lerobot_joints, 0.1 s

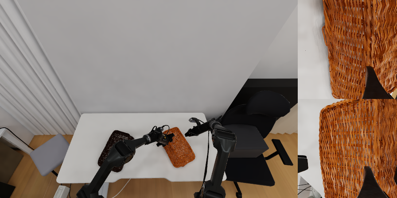R joints -18 130 -84 43 62 -63, 412 -305 132, 7 58 -81, 29 -79 -54, 32. L joints -48 138 -102 -16 26 -60, 357 -154 135, 21 -50 -84, 29 -79 54, 33. Camera -116 17 1105, 68 -2 -73, -2 -100 1
{"right_j1.pos": -17.9, "right_j2.pos": 130.4, "right_j3.pos": -83.7, "right_j4.pos": 43.1, "right_j5.pos": 61.8, "right_j6.pos": -62.8, "right_grip.pos": 32, "left_j1.pos": -48.1, "left_j2.pos": 137.6, "left_j3.pos": -101.9, "left_j4.pos": -15.8, "left_j5.pos": 25.7, "left_j6.pos": -59.6, "left_grip.pos": 33}

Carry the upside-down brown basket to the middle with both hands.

{"right_j1.pos": -17.8, "right_j2.pos": 130.6, "right_j3.pos": -83.5, "right_j4.pos": 43.2, "right_j5.pos": 61.5, "right_j6.pos": -62.9, "right_grip.pos": 32, "left_j1.pos": -48.1, "left_j2.pos": 137.6, "left_j3.pos": -101.9, "left_j4.pos": -15.8, "left_j5.pos": 25.7, "left_j6.pos": -59.6, "left_grip.pos": 33}
